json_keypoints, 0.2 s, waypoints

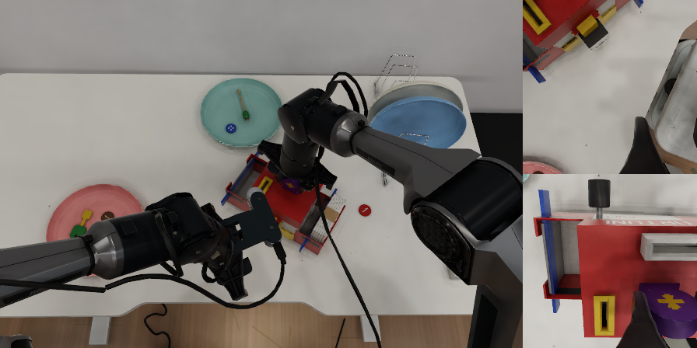R 330 -75 155, -1 1 -100, -51 -86 0, 38. L 176 27 198, 11 -22 -97, -92 -39 -2, 38. Camera -2 1 854, 44 -2 -90, -1 -100 2
{"right": {"points": [330.8, -75.3, 274.7, 344.6, -49.6, 154.7, 315.3, -99.5, 154.6]}, "left": {"points": [162.9, 52.9, 314.5, 149.0, 15.5, 197.6, 202.6, 37.8, 198.5]}}

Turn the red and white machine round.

{"right": {"points": [325.2, -79.3, 275.7, 328.0, -70.1, 155.6, 322.5, -89.3, 155.7]}, "left": {"points": [162.7, 52.6, 314.5, 149.4, 15.5, 197.7, 202.0, 37.6, 198.6]}}
